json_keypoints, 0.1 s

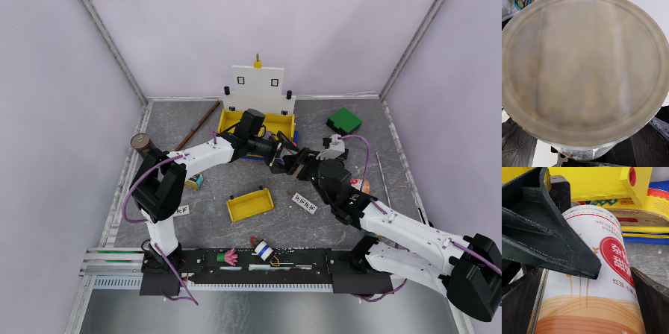R 288 -101 197, 92 32 -24, 16 -84 -51, 64. L 275 -102 204, -8 -91 -40, 56 -37 74, 64. Camera -108 16 857, 49 3 -87, 1 -100 -3
{"right": {"points": [178.0, -139.2, 225.5, 281.5, -65.7, 218.8, 294.9, -136.6, 175.5]}, "left": {"points": [284.5, 7.0, 251.9, 298.3, -118.1, 234.6, 251.1, -86.7, 172.8]}}

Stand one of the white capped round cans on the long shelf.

{"right": {"points": [178.0, -139.4, 225.3, 284.3, -80.3, 209.7, 292.2, -122.4, 184.1]}, "left": {"points": [284.6, 6.8, 251.8, 286.8, -110.7, 219.4, 262.7, -94.6, 187.8]}}
